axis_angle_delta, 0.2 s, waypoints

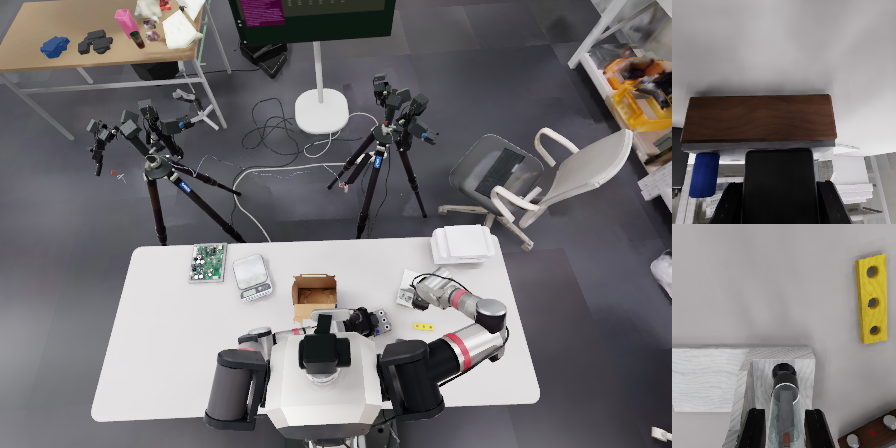R 272 -380 98, 0 0 -100, -93 38 0, 22. L 196 -184 73, 22 -69 -69, 95 30 0, 42. Camera 8 -41 1442, 42 -1 -91, -4 -100 -1

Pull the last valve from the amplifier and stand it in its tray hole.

right position: 0.2 0.0 -0.7; gripper: 1.8
left gripper: 0.0
